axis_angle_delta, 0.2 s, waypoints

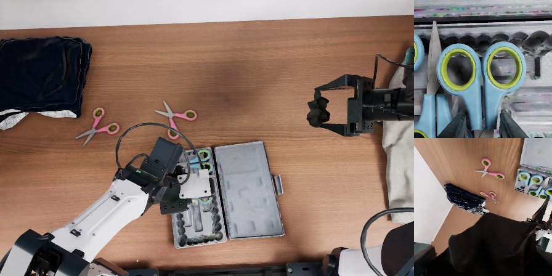R 325 -211 268, 30 72 -62, -92 4 -40, 68. L 206 75 52, 8 -40 -91, -99 -11 -4, 25. Camera 29 33 896, 36 -1 -93, -4 -100 0

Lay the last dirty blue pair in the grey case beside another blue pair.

right position: 0.0 0.0 0.0; rotation: 0.97 0.17 -0.18 0.5; gripper: 2.8
left position: 0.7 -1.0 1.0; rotation: -0.93 -0.35 -0.13 3.2; gripper: 0.0
